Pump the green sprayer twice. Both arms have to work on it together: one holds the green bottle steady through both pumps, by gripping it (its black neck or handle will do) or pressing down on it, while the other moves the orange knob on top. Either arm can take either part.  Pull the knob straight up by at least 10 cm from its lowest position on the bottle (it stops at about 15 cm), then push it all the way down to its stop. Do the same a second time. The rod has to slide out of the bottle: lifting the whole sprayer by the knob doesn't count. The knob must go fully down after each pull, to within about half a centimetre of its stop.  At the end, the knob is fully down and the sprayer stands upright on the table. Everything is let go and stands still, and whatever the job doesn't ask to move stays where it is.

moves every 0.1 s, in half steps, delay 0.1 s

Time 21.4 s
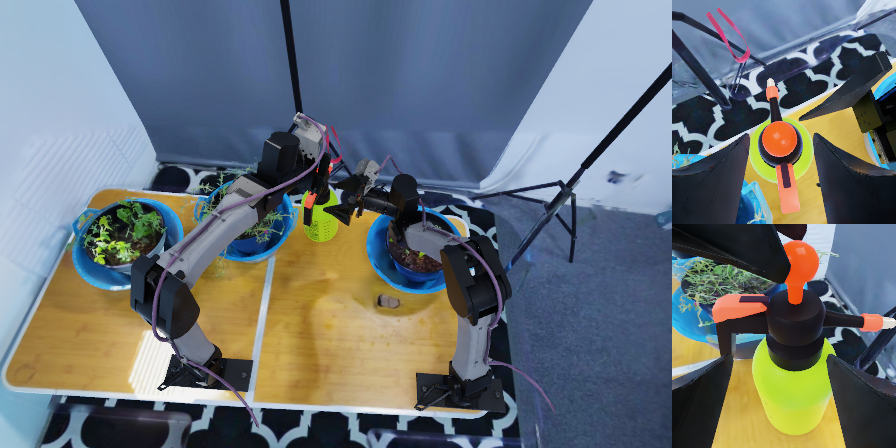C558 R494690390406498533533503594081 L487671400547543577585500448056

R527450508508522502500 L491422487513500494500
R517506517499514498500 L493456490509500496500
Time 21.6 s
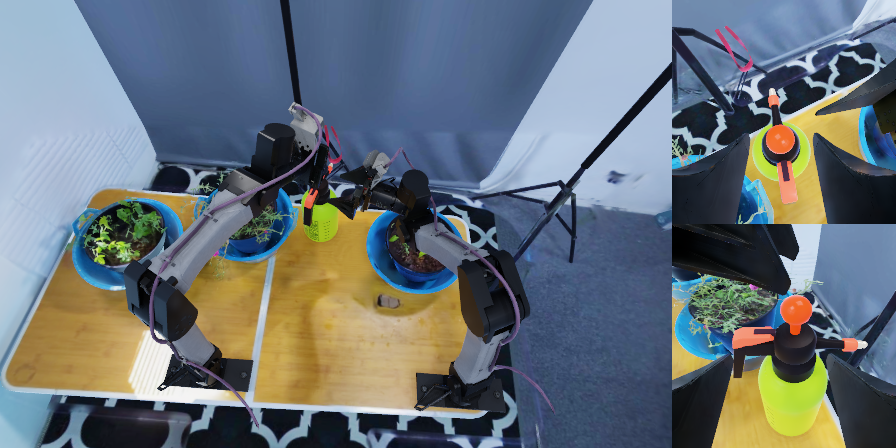C558 R497678389408494538538500592081 L487664399548540579585500448056

R514526517495512496500 L494472492506500498500
R512522514495510496500 L494472492506500498500
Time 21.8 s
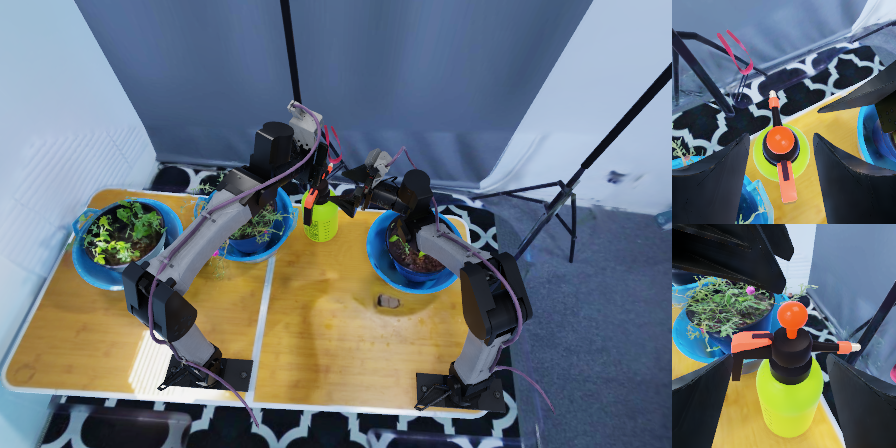C558 R497677389409494540540500592081 L487663399548539579585500448056

R512522514498508497500 L494472492506502498500
R508514512501506497500 L495472493505502497500
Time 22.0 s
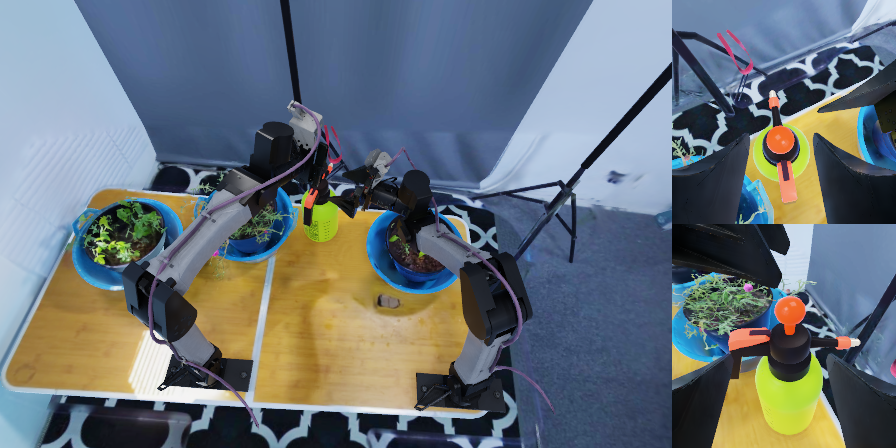C558 R498679389409495542542501591081 L487663399548539579585500448056

R503510508 L495474493506502498500
R502508506 L498480497
